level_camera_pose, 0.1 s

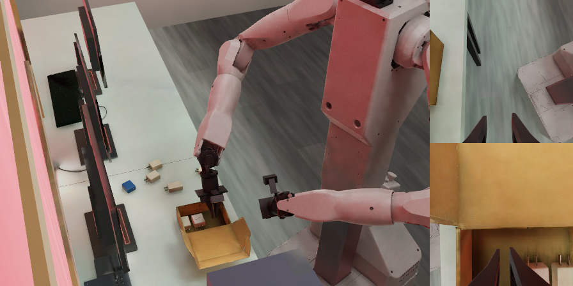R -3 1459 1320, 12 89 -44, -97 0 -25, 10. L 184 1416 1316, -16 75 64, 97 -1 25, 23. Base. Head -44 60. Camera 1548, 0 65 76, 100 0 0
R499865580512589456403500475010 L546854579484575564597499525023 B500500500 E500500

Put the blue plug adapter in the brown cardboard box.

R498862580512588454403501475051 L546854579484575564597499525024
